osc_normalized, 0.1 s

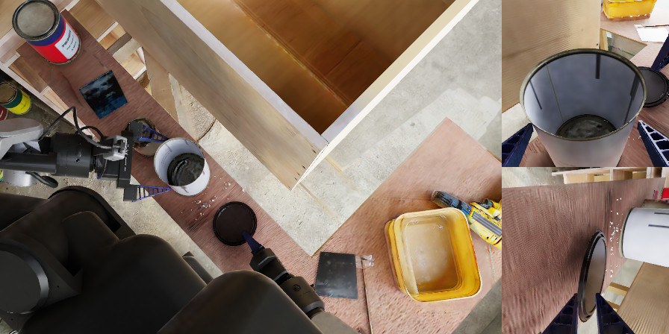R 175 78 28, 4 84 -53, 3 53 85, 18. L 160 306 104, 66 -67 -34, -72 -70 0, 103. Camera 152 42 985, 15 15 -98, 71 -70 0

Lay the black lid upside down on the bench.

[0.000, -0.044, 0.003, 0.000, 0.000, 0.000, 0.64, -0.033, 0.037, 0.013, 0.000, 0.000, 0.000, -1.00]
